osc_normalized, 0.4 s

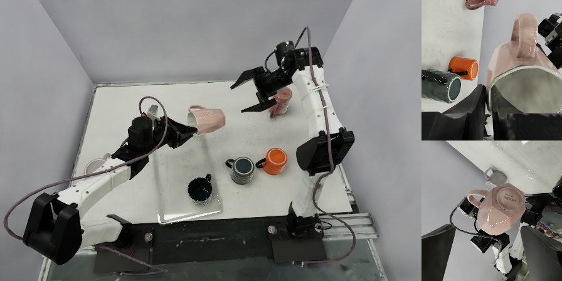R 375 -127 312, 19 65 -74, -77 -37 -52, 75. L 308 41 236, 63 -72 -29, 13 -26 96, 5. Camera -139 -7 919, 51 -2 -86, -5 -100 -1

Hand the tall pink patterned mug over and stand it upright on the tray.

[0.177, -0.235, -0.184, -0.377, -0.151, 0.036, -0.23, -0.152, 0.205, -0.020, 0.384, 0.219, 0.102, 0.99]
